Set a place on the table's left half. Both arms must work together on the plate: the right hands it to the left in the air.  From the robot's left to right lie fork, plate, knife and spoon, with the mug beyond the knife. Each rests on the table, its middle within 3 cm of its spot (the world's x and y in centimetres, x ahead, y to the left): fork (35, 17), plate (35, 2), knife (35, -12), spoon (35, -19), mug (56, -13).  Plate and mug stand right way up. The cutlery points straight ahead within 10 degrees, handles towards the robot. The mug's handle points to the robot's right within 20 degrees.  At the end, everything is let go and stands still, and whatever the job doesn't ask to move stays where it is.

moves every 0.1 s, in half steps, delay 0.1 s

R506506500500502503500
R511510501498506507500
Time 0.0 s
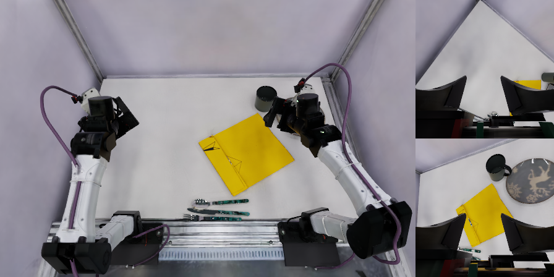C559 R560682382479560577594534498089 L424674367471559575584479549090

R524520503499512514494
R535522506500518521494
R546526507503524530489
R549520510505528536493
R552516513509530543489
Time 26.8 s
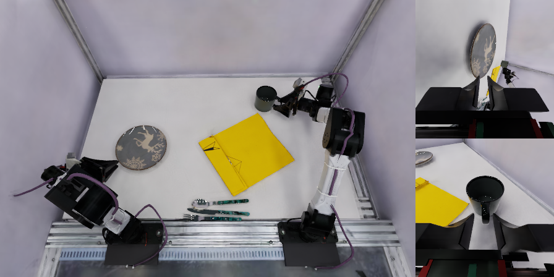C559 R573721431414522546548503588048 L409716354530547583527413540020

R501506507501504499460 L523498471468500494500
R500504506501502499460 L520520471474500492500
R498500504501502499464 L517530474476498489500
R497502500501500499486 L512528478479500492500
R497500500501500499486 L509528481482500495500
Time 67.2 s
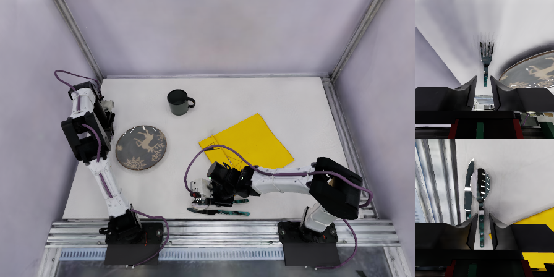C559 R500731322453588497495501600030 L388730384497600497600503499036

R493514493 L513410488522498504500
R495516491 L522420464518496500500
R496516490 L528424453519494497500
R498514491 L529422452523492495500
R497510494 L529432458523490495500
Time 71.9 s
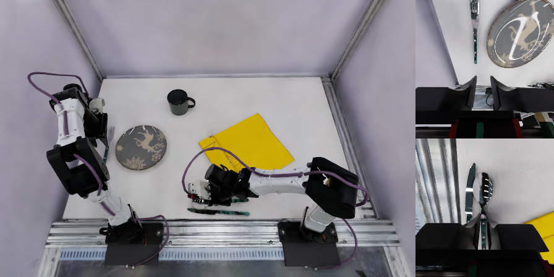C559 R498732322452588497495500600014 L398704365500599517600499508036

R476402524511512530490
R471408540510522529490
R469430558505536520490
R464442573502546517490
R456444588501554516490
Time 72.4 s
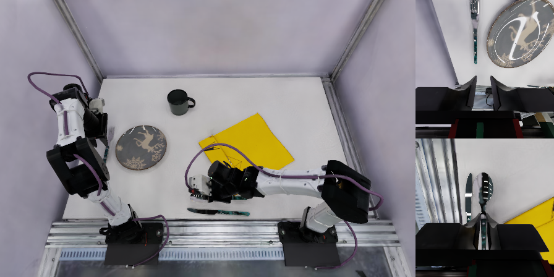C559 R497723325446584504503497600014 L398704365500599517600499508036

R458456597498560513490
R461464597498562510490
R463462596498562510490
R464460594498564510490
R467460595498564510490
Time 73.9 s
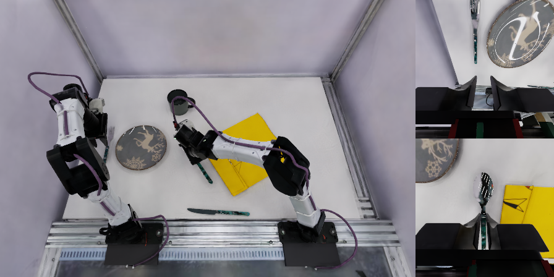C559 R480723368473587541586503550014 L398704365500599517600499508036

R500466589497566500490
R503468587499564499490
R509470578497560497490
R516472569497556497490
R524486551499546496490
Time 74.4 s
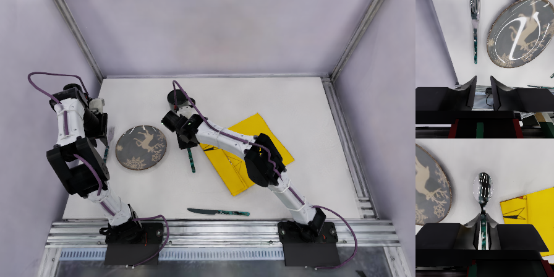C559 R475723383488588545598504519014 L398704365500599517600499508036

R532500538499538496490
R537496523499526493490
R527494521503518497490
R520488525506514500490
R517486525508510503490
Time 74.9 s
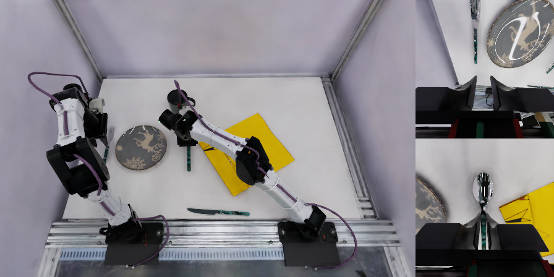C559 R476729386498590543600501504014 L398704365500599517600499508036

R516484526508510503490
R514486528508508503490
R510474529511508506490
R511480527510508505490
R513486526510508505490
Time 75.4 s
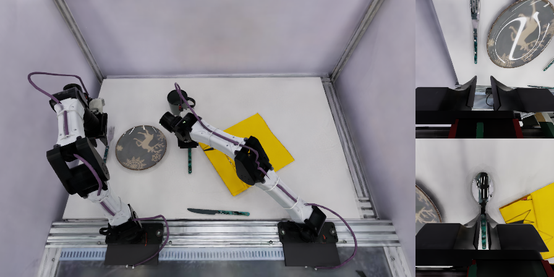C559 R477732385499591542600500502014 L398704365500599517600499508036

R513492526508506503490
R514492525508506503490
R514492525507506502490
R514492525507506502490
R514492525506506500490
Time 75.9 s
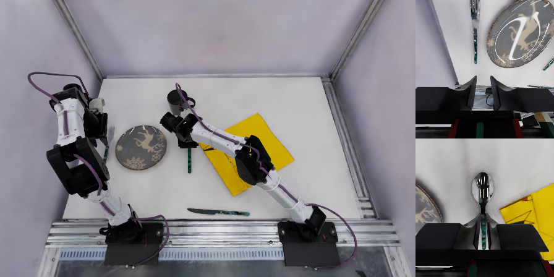C559 R477732386498590544600501502014 L398704365500599517600499508036

R514492525506506500490
R514492522506506500490
R514492522504506502490
R515492519504506502490
R513492515
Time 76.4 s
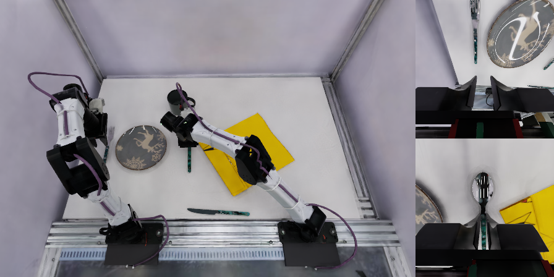C559 R477732387497589545600502501014 L398704365500599517600499508036

R514492509
R512494505
R511494503
R511494503
R511494503
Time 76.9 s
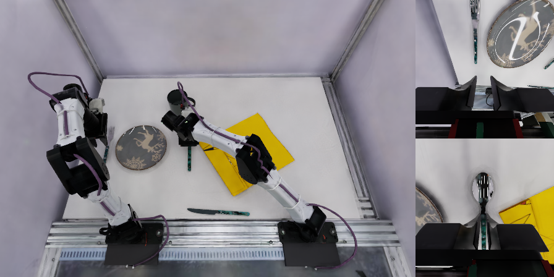C559 R477732388497589546600503500014 L398704365500599517600499508036

R511494503
R511494503
R510494502
R508494500
R507494499
R504494496
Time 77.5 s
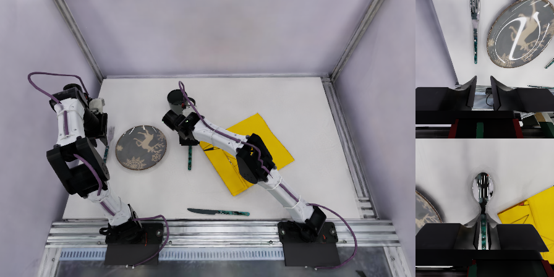C559 R478732389498589546600503499014 L398704365500599517600499508036

R503494494
R503494494
R502494496
R500494497
R500494497
R500494497
R500494497
R500494497
R499494496
R497494497
R497494497
R496494498
R496494498
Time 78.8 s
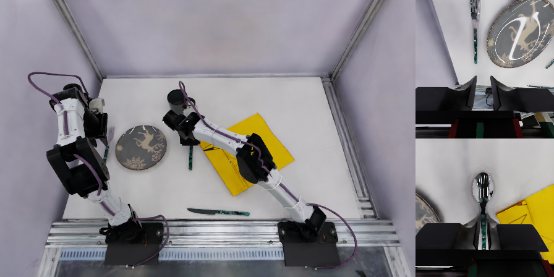C559 R479732389499589546600502498014 L398704365500599517600499508036

R494494500
R494494500
R494494500
R494496500501498501524
R494494500501500501524
R494494500501500501523
R493496501
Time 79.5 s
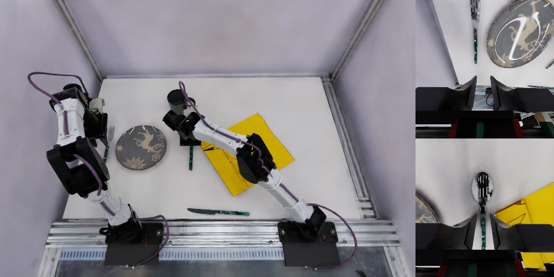C559 R479732388500589546600501498036 L398704365500599517600499508036

R491496502
R491496502
R491496502
R490490504
R488484508503500506500
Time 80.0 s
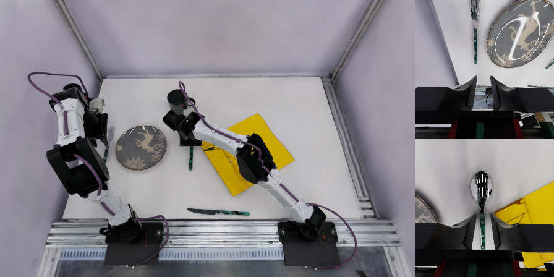C559 R480732388500589545600501498037 L398704365500599517600499508036

R490480509503500506500
R493484507503500503500
R491474505503498506500
R488468505504498507500
R493456504505500509500
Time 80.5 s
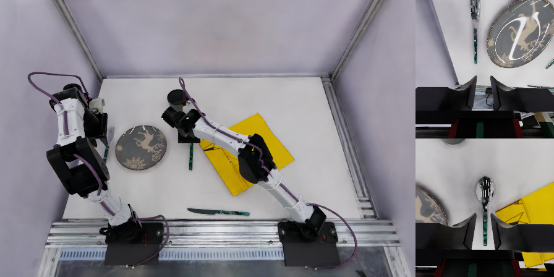C559 R478727389498588547600504498037 L398704365500599517600499508036

R490438504508498512500
R492402500513496518500
R493374495517492522500
R506390468517478522500
R511418450517464519500
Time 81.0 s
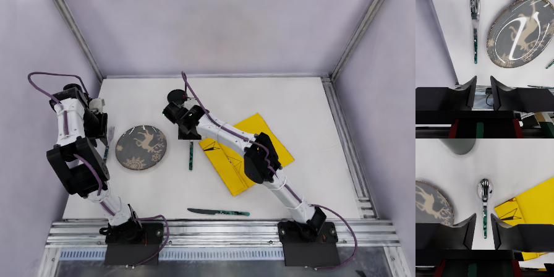C559 R479716388493586551600509499037 L398704365500599517600499508036

R508458455513466515500
R494482452513458515500
R486498445515452513500
R491512446510456508500
R492500440511454509500
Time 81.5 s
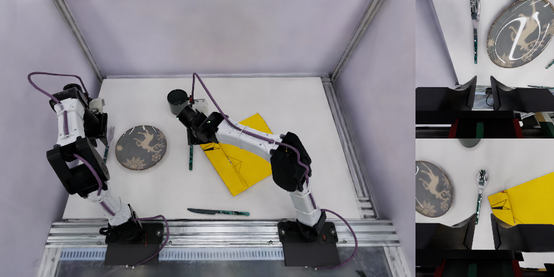C559 R487709379482583553598512515037 L398704365500599517600499508036

R487486441515450513500
R493492447514456512500
R499492439512452511500
R495492437514450512500
R496500445511456509500
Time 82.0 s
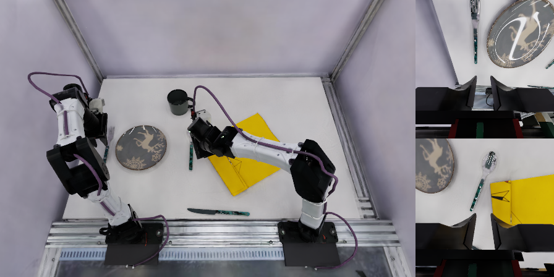C559 R491709366468581549591512540037 L398704365500599517600499508036

R500500435511454509500
R498498432512450511500
R500504441510456508500
R503502432510452508500
R501500432511450509500
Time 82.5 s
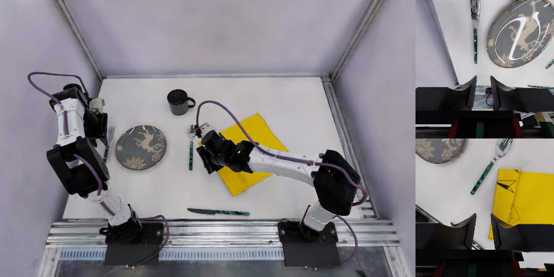C559 R496710354457579543579511560037 L398704365500599517600499508036

R502508436510456508500
R506506430508452506500
R505504428510448508500
R505508437507456507500
R509508427508452506500
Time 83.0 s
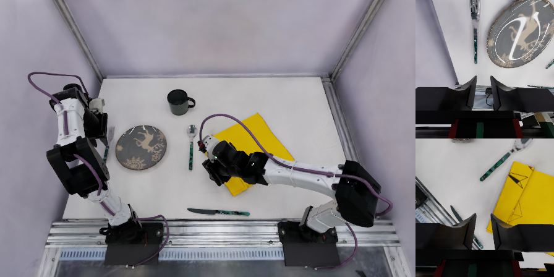C559 R501710342447577534562509578037 L398704365500599517600499508036

R508508423510450508500
R506512432508454506500
R512512427507452505500
R512510424507450505500
R512516433506456503500
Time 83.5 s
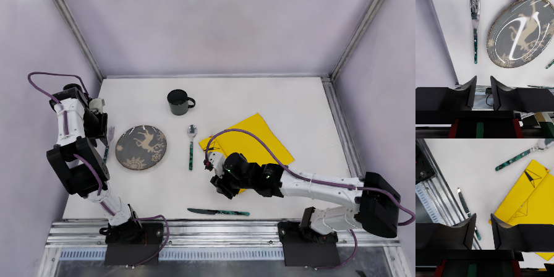C559 R505709330439575524543506590037 L398704365500599517600499508036

R515522427506454503500
R516528434504458502500
R519538434504460499500
R511530447503466500500
R502532460501474501500
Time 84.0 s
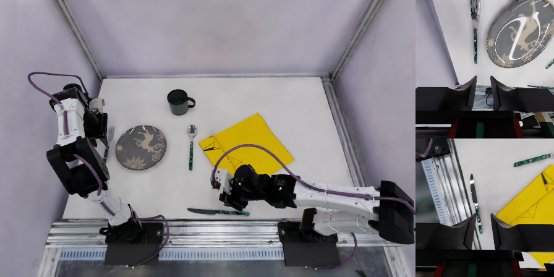C559 R509711319434574513523502597037 L398704365500599517600499508036

R499536472500480500500
R497542476500484500500
R493536480500486503500
R490530482500486506500
R488528484500486506500
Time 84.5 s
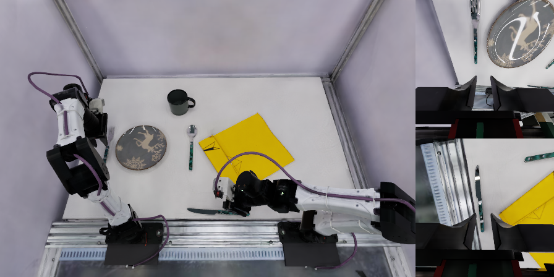C559 R511716315435575510516501599037 L398704365500599517600499508036

R488528484500486506500
R488530484500488506500
R487526485498488504500
R487520485498490504500
R485516487498490504500
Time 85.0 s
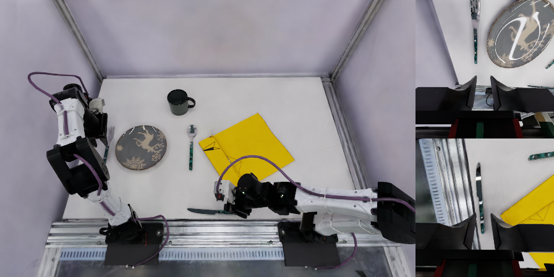C559 R512718315434575509514501599037 L398704365500599517600499508036

R486516488499490501500
R489516488499490501500
R491518487499490501500
R492514488499492501500
R493508493499494501500
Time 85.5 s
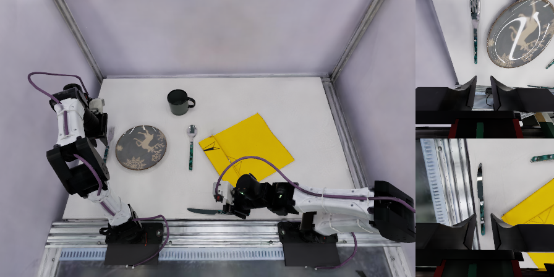C559 R511720314434574507512501599037 L398704365500599517600499508036

R494500497
R496498501
hold
hold
hold
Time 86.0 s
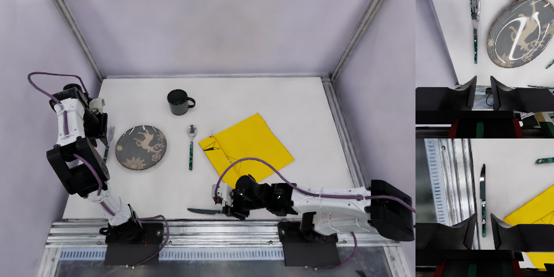C559 R510720313433574505509502600037 L398704365500599517600499508036

hold
R499508501
R494514500
R489524499
R486532499
R487534501
R489530502
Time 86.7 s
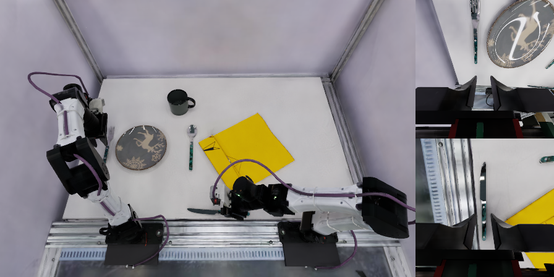C559 R508724313434575504509502600037 L398704365500599517600499508036

R490516504
R491512502503502506500
R494512503
R497516500
R499520501
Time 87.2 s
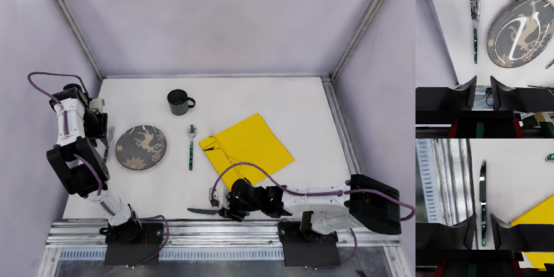C559 R507728313433574504508502600037 L398704365500599517600499508036

R499518501
R499516501
R499510501
R499504501
R500504500
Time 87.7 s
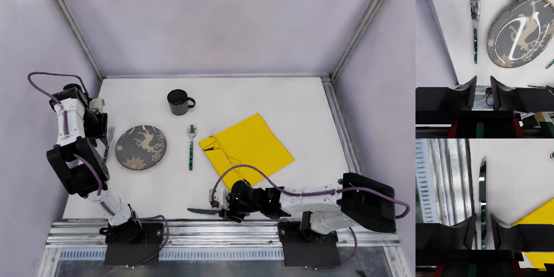C559 R507731313432574504508502600037 L398704365500599517600499508036

R503506500
R503506500
R503506500
R504506499
R504506499
